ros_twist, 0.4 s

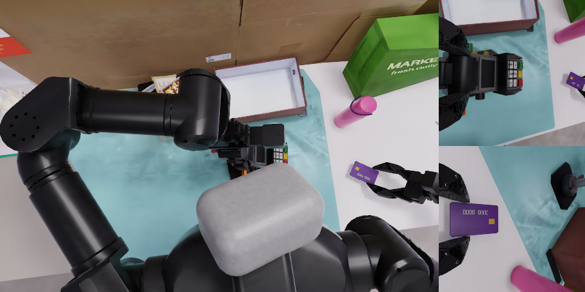R 147 -471 42, 38 60 -71, 85 -53 1, 53. L 252 -50 255, -7 -35 -94, -99 16 1, 54. Camera 139 44 1116, 16 -2 -99, -12 -99 0

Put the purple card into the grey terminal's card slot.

right_twist: {linear: {x: 0.038, y: 0.120, z: 0.048}, angular: {x: 0.24, y: -0.09, z: 0.21}}
right_gripper: {position: 0.012}
left_twist: {linear: {x: 0.000, y: 0.000, z: 0.000}, angular: {x: 0.00, y: 0.00, z: 0.00}}
left_gripper: {position: 0.013}
